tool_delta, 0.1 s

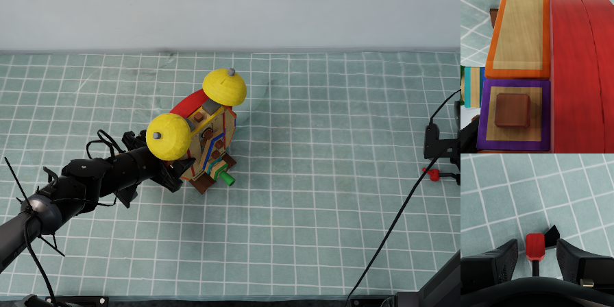R 517 823 296, 38 89 -26, -31 -14 -94, 45. L -106 720 317, 55 64 53, -70 1 72, 61. Camera 852, 0 92 40, 100 0 0

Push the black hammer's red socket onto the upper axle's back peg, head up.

R500497501501500500501 L500500500500500500459
